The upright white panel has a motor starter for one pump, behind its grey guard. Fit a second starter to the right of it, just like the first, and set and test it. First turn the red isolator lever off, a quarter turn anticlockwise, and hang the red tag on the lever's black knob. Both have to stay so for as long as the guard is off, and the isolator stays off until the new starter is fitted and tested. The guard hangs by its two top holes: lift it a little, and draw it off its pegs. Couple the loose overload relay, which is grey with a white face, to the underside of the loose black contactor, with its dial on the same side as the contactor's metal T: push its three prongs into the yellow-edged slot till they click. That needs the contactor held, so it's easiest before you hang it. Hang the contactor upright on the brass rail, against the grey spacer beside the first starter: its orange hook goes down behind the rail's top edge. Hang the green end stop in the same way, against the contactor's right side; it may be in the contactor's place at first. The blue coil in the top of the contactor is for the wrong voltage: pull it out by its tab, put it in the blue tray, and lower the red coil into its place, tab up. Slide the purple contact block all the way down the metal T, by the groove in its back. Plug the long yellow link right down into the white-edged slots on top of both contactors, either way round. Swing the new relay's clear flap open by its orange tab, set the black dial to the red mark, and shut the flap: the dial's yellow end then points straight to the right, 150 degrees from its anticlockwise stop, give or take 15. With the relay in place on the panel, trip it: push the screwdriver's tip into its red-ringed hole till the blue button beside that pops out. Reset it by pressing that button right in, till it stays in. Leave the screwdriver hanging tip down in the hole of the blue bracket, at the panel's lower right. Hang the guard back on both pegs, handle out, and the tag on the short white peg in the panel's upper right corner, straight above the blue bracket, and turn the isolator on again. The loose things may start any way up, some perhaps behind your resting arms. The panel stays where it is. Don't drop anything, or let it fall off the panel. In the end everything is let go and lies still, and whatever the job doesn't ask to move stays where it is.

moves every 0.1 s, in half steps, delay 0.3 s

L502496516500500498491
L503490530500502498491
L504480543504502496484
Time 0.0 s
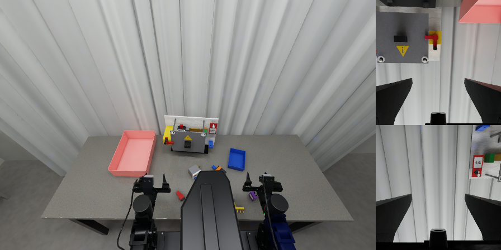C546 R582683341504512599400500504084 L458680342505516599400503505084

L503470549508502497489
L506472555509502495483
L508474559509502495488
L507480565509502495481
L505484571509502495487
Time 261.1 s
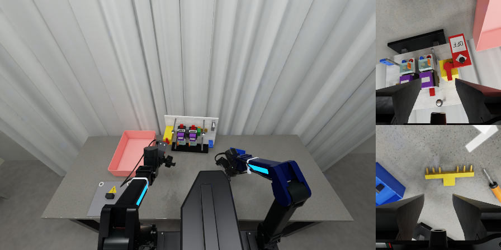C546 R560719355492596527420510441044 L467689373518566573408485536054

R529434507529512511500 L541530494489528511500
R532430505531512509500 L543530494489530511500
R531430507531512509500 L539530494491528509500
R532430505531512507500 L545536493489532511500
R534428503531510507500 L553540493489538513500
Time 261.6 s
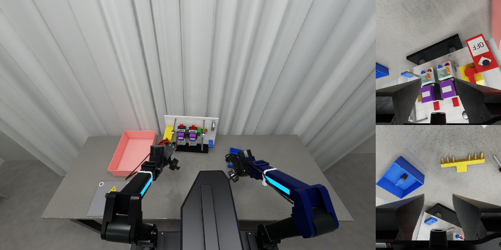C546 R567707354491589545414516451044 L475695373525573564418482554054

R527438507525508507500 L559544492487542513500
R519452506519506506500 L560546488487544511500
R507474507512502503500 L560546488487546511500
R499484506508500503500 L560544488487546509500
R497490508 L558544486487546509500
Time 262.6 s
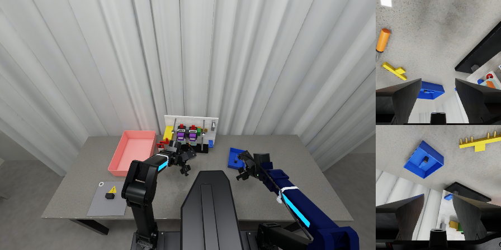C546 R575694353492578562410521463044 L501714371543586527471484594054

R500494504 L557546478488548501500
R500494504 L557544478486548501500
R500496502 L557544478486546499500
L555544475486546497500
L555544473484546496500
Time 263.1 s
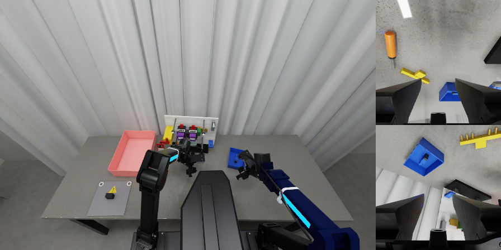C546 R575693354492577563409521463044 L514723370547588506506490599054

L555544473484548496500
L553544471484548494500
L551544469483546492500
L549542469483544492500
L545538470483540492500
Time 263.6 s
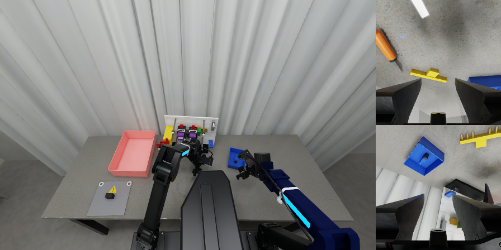C546 R575692354492577563409521463044 L526731369547587486536495593054

L531528471484530494500
L523524470484524494500
L523520474486522495500
L519522476486518497500
L513518473486516497500
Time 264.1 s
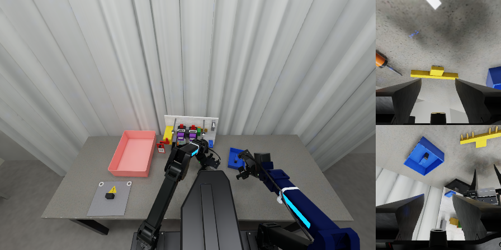C546 R575692354492577563409521463044 L537738367546583468561497579054

L509514475488510499500
L508512477488510499500
L508514479488510499500
L509516475486510499500
L509516473486510499500
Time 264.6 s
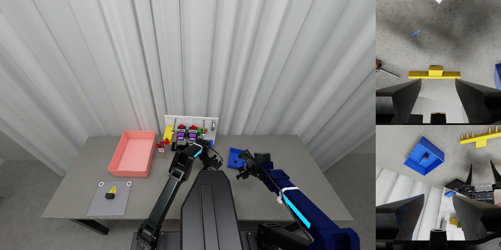C546 R575692354492577563409521463044 L540740367545581463567497574054

L506512477488508499500
L500508476488506499500
L498508478490504501500
L498508480490502501500
L498508482490500501500
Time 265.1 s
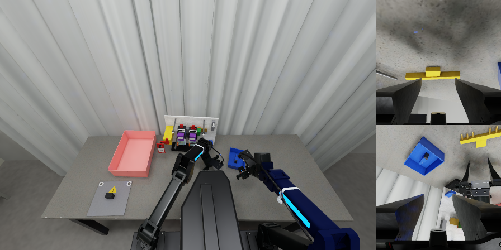C546 R575692354492577563409521463044 L543742366544580458572497570054

L496508479490500501500
L498506484492500501500
L499502492
hold
hold
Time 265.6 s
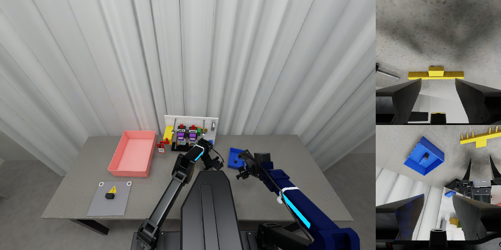C546 R575692354492577563409521463044 L542743364543578455572500570054

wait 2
L507514491500502500500
L514524485
L515522487
L515518491
L513514495
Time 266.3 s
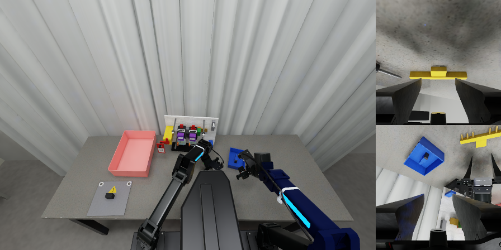C546 R575692354492577563409521463044 L543745361542578453573501568054

L510512499
L510510499
L510508499
L510508497
L511510495
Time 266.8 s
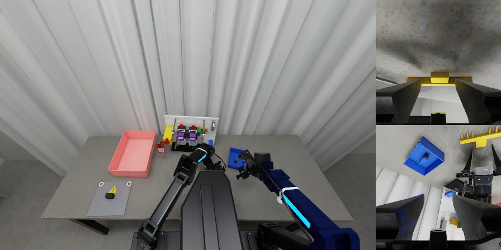C546 R575692354492577563409521463044 L545749359543578453573501568054

L508510497
L506502503500500498460
L504500504500500498460
L500500502500500500460
L500500500500500500471
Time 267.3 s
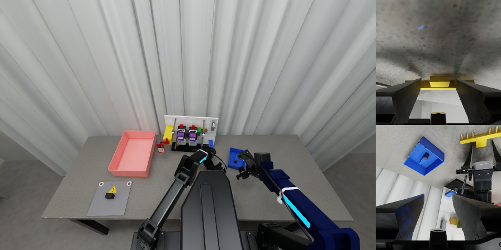C546 R575692354492577563409521463044 L547751358543577453573500568036

L500500502500500500471
L500500502500500500471
hold
hold
hold
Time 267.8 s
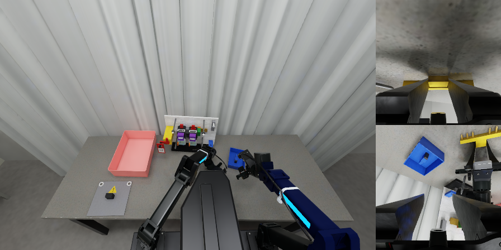C546 R575692354492577563409521463044 L547751358543577453573500568030

hold
L498478500
L498456498504500500490
L494442501514504497490
L491440511527508495490
L484452516537514494490
L480460516543516494490
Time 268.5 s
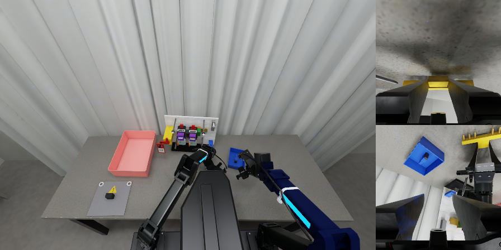C546 R575692354492577563409521463044 L545744357542578455574499567030

L478460522547516495490
L477458528549516495490
L476454534549518497490
L474454534548518499490
L472450535546516501490
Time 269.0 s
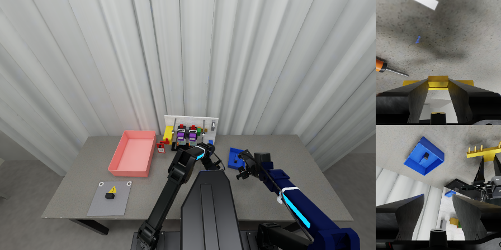C546 R575692354492577563409521463044 L540736359541587472581480556030

L468448539546514503490
L465444545548514505490
L463442548548514505490
L463438550548514507490
L458436552547512509490
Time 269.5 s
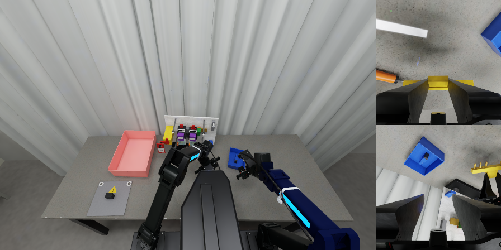C546 R575692354492577563409521463044 L533726364538593497587466535030

L456434554547510511490
L454432556547510511490
L452428557549510513490
L452424559549508515490
L450420561549506517490
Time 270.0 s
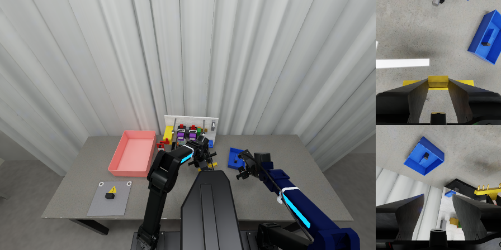C546 R575692354492577563409521463044 L524713374533592523592464513030

L445418563546506519490
L441416564546504521490
L441414566546502523490
L439410566546500525490
L437408568546500525490
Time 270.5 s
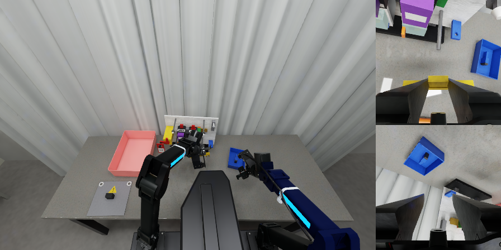C546 R575692354492577563409521463044 L511695388523582552597476495030

L437408568544498525490
L439410566542496524490
L459432566532496517490
L477452570523496510490
L491476567514496505490
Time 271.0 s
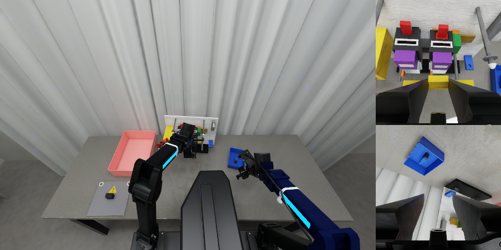C546 R575692354492577563409521463044 L498680401511568572599495490030

L494488558508496503490
L496488544506496501490
L494488538506496501490
L497488534506498501490
L497490530506498501490
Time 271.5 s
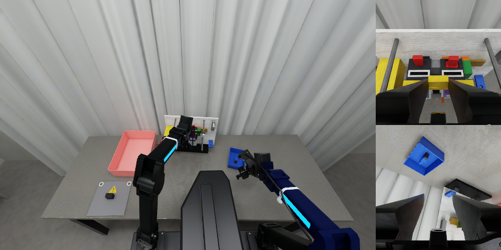C546 R575692354492577563409521463044 L497677413508565576600499490030

L495488526506498501490
L496488524506496501490
L494486518508496501490
L495492514508496501490
L495496514508496501490
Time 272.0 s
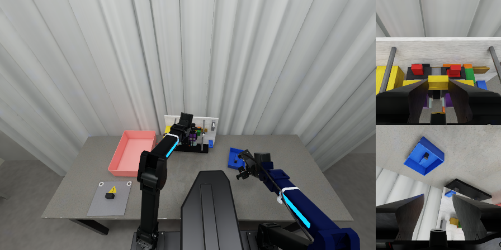C546 R575692354492577563409521463044 L498678418508565576599499490030

L495496514506498501490
L493492511506498501490
L493490509506496501490
L493490509506496501490
L493488509506496501490
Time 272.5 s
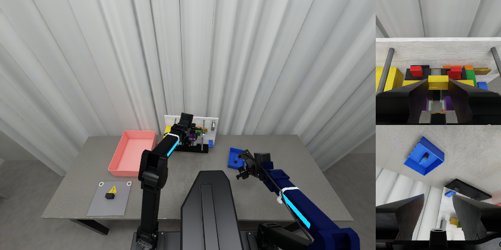C546 R575692354492577563409521463044 L498679419508565576599499490030

L493488509506496501490
L495490508506496499490
L495490506
L498494504
L498494502
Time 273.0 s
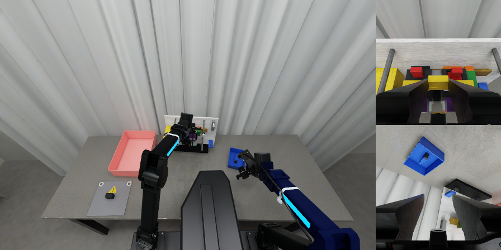C546 R575692354492577563409521463044 L497679419508563577600499490030

L500496500
L500496500
L500496500
hold
hold
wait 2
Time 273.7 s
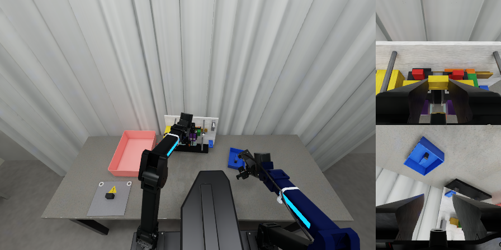C546 R575692354492577563409521463044 L497678420507562578600499491030

hold
L500504500
L500508500
L498510500
L500510500
L500512500
L500516500
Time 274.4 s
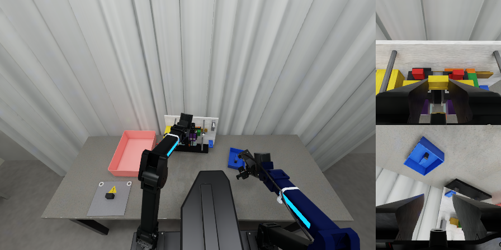C546 R575692354492577563409521463044 L497679420507562578600499491030

L500514500
L500514500
L500518498
L500520498
L500516498
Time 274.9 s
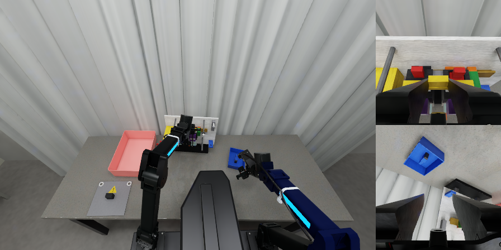C546 R575692354492577563409521463044 L497682420508562578600499491030

L500512498
L500510498
L500510498
L500510498
L500508498
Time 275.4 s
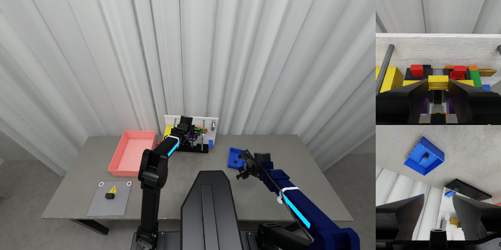C546 R575692354492577563409521463044 L497683420508561579600499491030

L500506498
L500506498
L500504498
L500504498
L500504498
L500504498
L498504498
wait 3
L500502500500500500516
L500502500500500500516
L500502500500500500514
L501490506
L501490506
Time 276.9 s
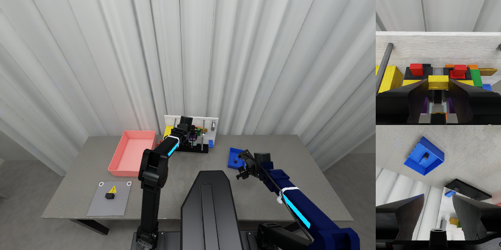C546 R575692354492577563409521463044 L497685419507563577600499491043

L501490506
L502492504
L500494502
L500496502
hold
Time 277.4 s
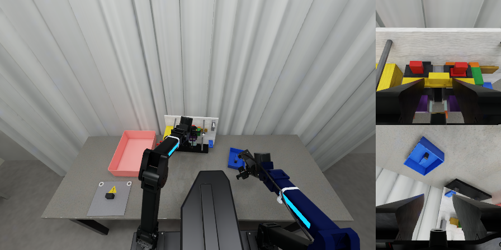C546 R575692354492577563409521463044 L497685419507562578600499491044

hold
L497486486
L497474470
L497460449
L497454435498500498500
L503484434489498489500
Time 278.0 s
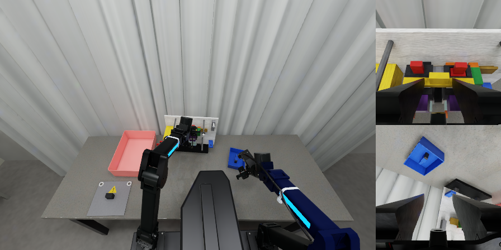C546 R575692354492577563409521463044 L496682417507562578600499491044

L506516442482496480500
L511550447475494473500
L515560447471492469500
L515560449469490467500
L515558449469488465500
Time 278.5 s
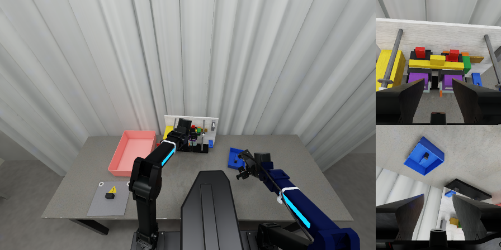C546 R575692354492577563409521463044 L497681404512567573599489494044

L515558449469488467500
L515556449467486466500
L515552449467486468500
L515554449467484468500
L515556449465484470500
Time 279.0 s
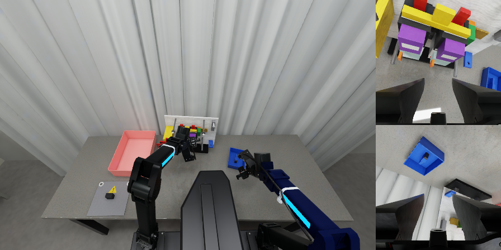C546 R575692354492577563409521463044 L500695393524578558593465509044

L515554449465484470500
L515554449463482472500
L515554449463482472500
L515552447462482474500
L515550449462482474500
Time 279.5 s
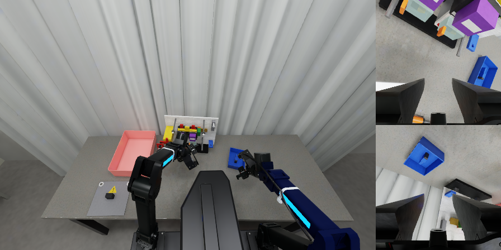C546 R575692354492577563409521463044 L502707382534584541582452531044

L517548451462480474500
L515548451462480476500
L515546449460480478500
L515544449460480478500
L515542449460480478500
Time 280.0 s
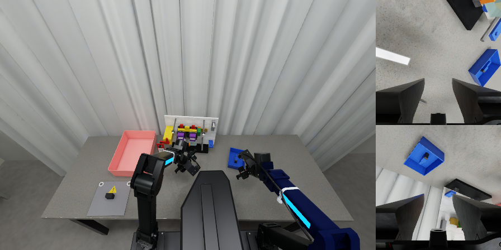C546 R575692354492577563409521463044 L505720370545587522565451559044

L515542451460478478500
L517540451460478480500
L517540451458478482500
L515538451458480482500
L515538451458480482500
